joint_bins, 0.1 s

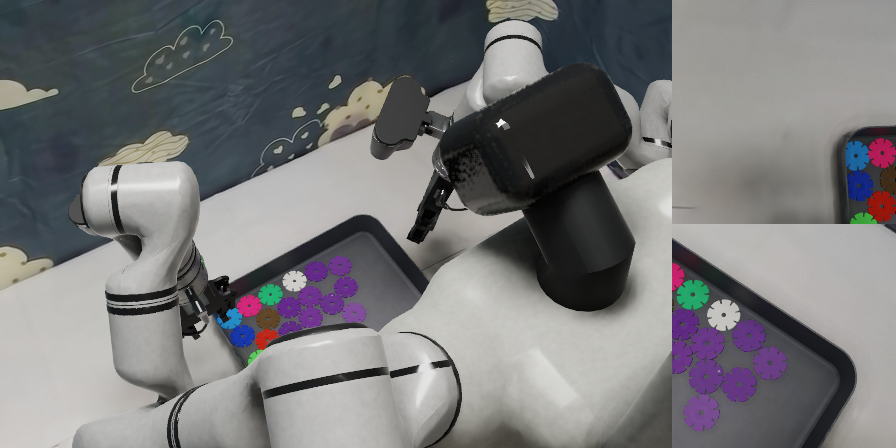R joints 32 116 -107 -110 -151 -110 193, 294 -114 92, 19 11 -98, 59 -81 2, 40. L joints -30 -108 82 111 139 123 -209, 299 200 136, 13 -15 -98, -6 -99 14, 31. Camera -178 343 1019, 47 -32 -82, -56 -83 0

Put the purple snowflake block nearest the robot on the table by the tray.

132 131 125 133 127 127 130 162 126 128 131 123 127 128 125 126
